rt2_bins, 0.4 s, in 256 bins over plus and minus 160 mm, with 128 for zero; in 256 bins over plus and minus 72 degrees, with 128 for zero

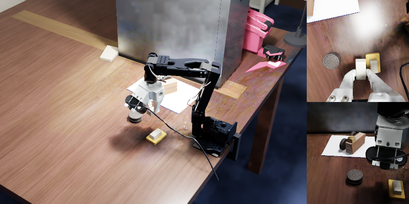R 158 56 85, -1 -9 -100, -97 23 -1, 17. Camera -382 822 833, 45 -65 -62, -82 -57 0

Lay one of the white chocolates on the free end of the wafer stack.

0 156 92 138 129 122 118 233
